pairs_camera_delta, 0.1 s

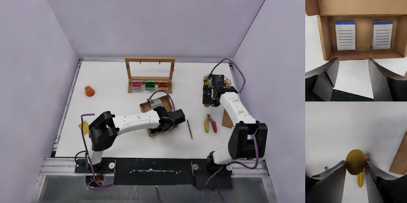R 315 -1 980, 7 1 100, 99 7 -7, 32. L 34 133 938, -13 0 99, 93 -33 13, 56. Camera 974, 1 -50 -87

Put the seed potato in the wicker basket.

R: position x=+17 y=-40 z=+13 rotation rx=+3.0 ry=-1.3 rz=+0.7 grip=-11 | L: position x=-9 y=+13 z=-1 rotation rx=-2.3 ry=-3.3 rz=+1.2 grip=+1
